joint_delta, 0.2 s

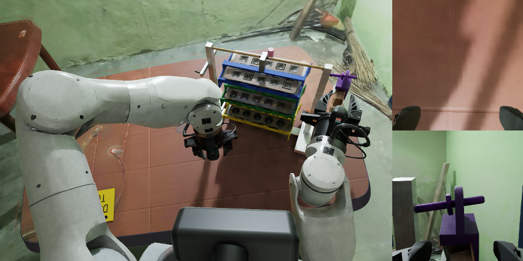R joints 81 91 -98 -133 -2 36 -28, 469 -249 278, 94 -35 -5, -35 -94 0, 45. L joints -27 -68 45 -98 -12 -16 -54, 399 75 113, 0 1 -100, -20 98 1, 57. Camera -4 -11 851, 54 17 -82, 9 -99 -14

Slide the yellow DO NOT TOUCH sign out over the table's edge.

R491503488472494521494501 L500500500500500500500499
